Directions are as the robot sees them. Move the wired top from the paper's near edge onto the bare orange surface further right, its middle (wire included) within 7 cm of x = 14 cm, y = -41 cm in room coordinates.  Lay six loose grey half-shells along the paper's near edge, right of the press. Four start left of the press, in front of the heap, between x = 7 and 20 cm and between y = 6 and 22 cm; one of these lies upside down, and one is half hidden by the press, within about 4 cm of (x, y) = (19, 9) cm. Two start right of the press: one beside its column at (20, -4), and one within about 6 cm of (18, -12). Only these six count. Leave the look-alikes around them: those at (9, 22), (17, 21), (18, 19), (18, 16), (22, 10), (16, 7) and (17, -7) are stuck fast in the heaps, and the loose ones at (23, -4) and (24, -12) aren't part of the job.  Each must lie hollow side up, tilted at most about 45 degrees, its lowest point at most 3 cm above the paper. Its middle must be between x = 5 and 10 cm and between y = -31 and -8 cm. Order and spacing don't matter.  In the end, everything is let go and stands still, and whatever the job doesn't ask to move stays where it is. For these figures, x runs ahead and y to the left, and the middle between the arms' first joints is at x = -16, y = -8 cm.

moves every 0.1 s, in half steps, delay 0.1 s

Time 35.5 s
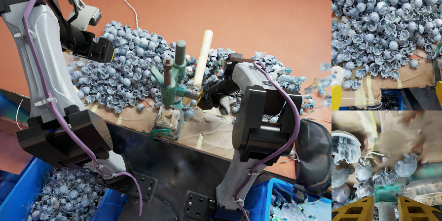C562 R532661344448585507467488406020 L448600352515588545595500468093

R457510524498506513500
R465506522500506513500
R467508517499504511500
R467512515499504511500
R464516511499502511500
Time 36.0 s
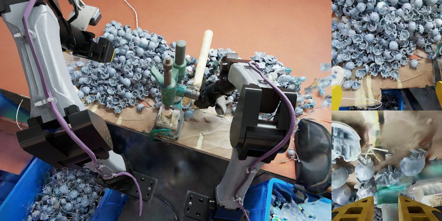C562 R529663346447584509465488407020 L448600352515588545595500468093

R463518509497502511500
R466518504495502510500
R471516501495502510500
R472514498495502510500
R474514498495502510500
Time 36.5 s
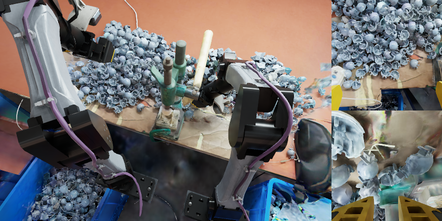C562 R528663348447584510465490407020 L448600352515588545595500468093

R474514496493502511500
R474512496493502511500
R474512496493500511500
R474512496493500511500
R474512496493500511500
R474512496495500510500
R474510496495500510500
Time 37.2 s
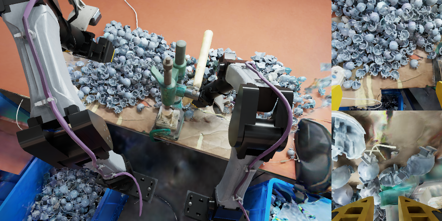C562 R528664348446584510465489407020 L448600352515588545595500468093

R476510497494500508500
R480508498496502508500
R482508497496502508500
R482508497496502508500
R482508497496502508500
